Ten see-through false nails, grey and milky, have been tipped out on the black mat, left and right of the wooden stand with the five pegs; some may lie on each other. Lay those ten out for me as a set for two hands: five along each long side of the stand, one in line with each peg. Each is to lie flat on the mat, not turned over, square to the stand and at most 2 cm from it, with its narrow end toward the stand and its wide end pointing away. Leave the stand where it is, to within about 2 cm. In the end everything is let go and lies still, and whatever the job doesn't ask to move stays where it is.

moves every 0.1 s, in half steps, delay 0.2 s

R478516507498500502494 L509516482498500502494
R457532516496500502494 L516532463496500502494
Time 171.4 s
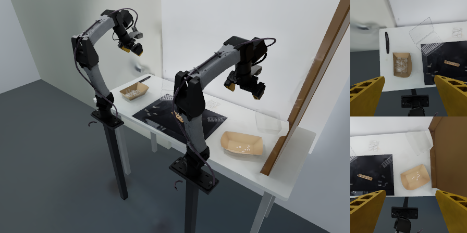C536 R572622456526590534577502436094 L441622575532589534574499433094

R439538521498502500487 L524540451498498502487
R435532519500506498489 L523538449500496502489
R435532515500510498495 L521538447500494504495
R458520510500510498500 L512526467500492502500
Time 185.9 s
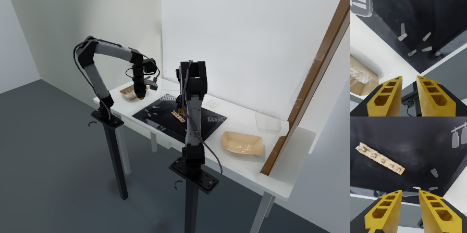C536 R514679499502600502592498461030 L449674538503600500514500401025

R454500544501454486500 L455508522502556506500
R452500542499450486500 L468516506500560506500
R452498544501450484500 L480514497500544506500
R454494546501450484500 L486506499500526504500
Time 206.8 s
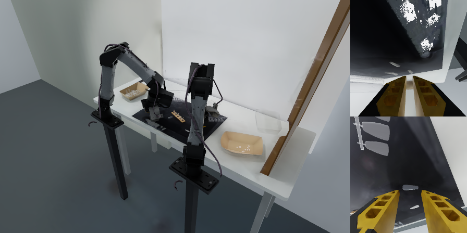C536 R532692493498600498525499403041 L463686522482587545408502460010

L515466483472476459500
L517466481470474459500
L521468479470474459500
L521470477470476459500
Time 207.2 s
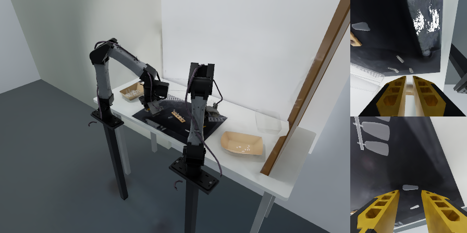C536 R532692493498600498525499403041 L464682521496594535414515451010

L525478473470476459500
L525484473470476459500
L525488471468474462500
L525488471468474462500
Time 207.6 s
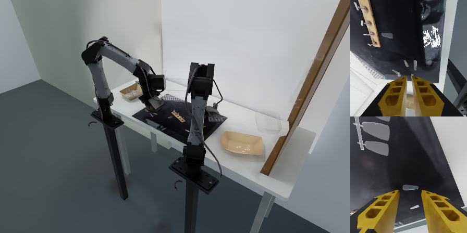C536 R532692493498600498525499403041 L469679518515596523425526439007

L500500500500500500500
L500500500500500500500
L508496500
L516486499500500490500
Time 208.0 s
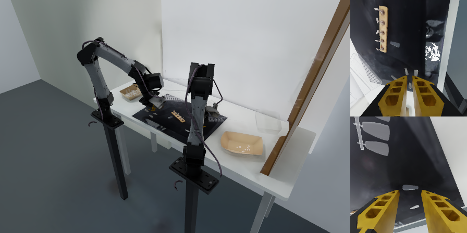C536 R532692493498600498525499403041 L470680515525596516434529431007

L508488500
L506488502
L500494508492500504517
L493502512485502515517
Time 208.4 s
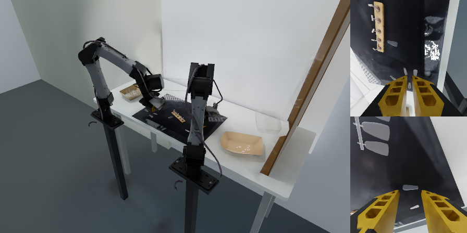C536 R532692493498600498525499403041 L471681515524596516434529431007

L487514515479504525508
L494516508477506523500
L504508500479508515500
L508504498482508509500
